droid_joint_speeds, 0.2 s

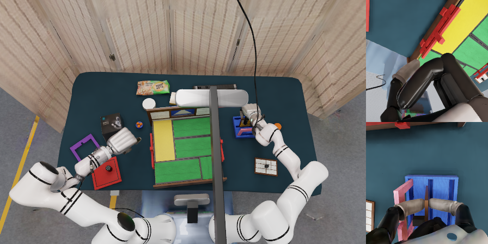R joints 37 -86 65 -79 30 43 -132, 508 -297 110, -14 7 -99, 99 3 -14, 4, tips 15 97 110, 5 109 146, -8 77 94, -25 82 77, -43 75 77. L joints -49 -44 20 -102 103 74 5, 341 246 232, -10 -36 -93, 61 -76 23, 24, tips 18 95 116, 44 117 141, 34 76 79, 51 74 70, 61 80 51. Camera 15 45 1238, 40 -2 -92, -3 -100 1

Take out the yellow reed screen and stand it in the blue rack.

[0.09, -0.07, -0.03, 0.11, -0.05, 0.06, 0.04, 1.00, 0.000, 0.000, 0.000, 0.000, 0.000, 0.000, 0.000, 0.000, 0.000, 0.000, 0.000, 0.000, 0.000, 0.000, 0.000, 0.00, 0.00, 0.00, 0.01, 0.00, 0.00, 0.00, 0.69, 0.000, 0.000, 0.000, 0.000, 0.000, 0.000, 0.000, 0.000, 0.000, 0.000, 0.000, 0.000, 0.000, 0.000, 0.000]
